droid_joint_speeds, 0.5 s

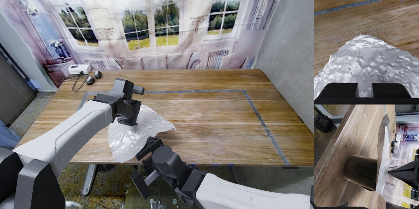R joints 52 90 42 18 8 -85, 320 45 123, 65 58 -50, 37 33 87, 67. L joints -15 103 84 -36 0 0, 414 135 133, 55 -16 -82, -27 -96 0, 0. Camera 41 21 657, 68 2 -73, 1 -100 -2

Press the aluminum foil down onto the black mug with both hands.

[0.08, -0.55, -0.30, -0.26, 0.07, 0.05, 0.10, 0.00, -0.01, 0.14, -0.15, 0.00, 0.00, 1.00]
